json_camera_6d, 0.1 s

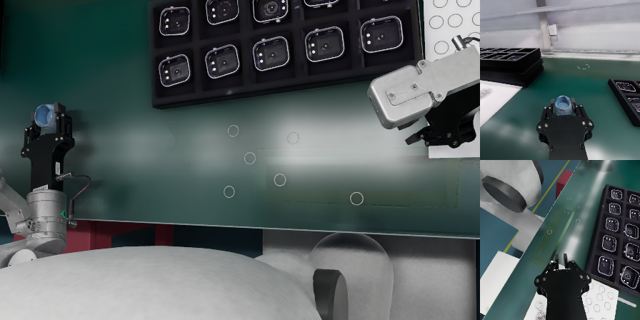R 204 -37 599, -29 37 88, -42 -88 23, 13. L -314 -70 835, -13 -91 38, 89 -28 -36, 42. Camera 702, -39 -5 -92
{"right": {"position": [0.204, -0.037, 0.599], "rotation": [-0.861, 0.301, -0.410, -0.417, -0.880, 0.229], "gripper": 0.013}, "left": {"position": [-0.314, -0.070, 0.835], "rotation": [-0.436, -0.295, -0.850, 0.891, -0.275, -0.361], "gripper": 0.042}}

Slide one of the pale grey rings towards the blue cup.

{"right": {"position": [0.204, -0.037, 0.599], "rotation": [-0.861, 0.302, -0.410, -0.417, -0.880, 0.229], "gripper": 0.012}, "left": {"position": [-0.296, -0.049, 0.824], "rotation": [-0.421, -0.322, -0.848, 0.904, -0.225, -0.363], "gripper": 0.000}}
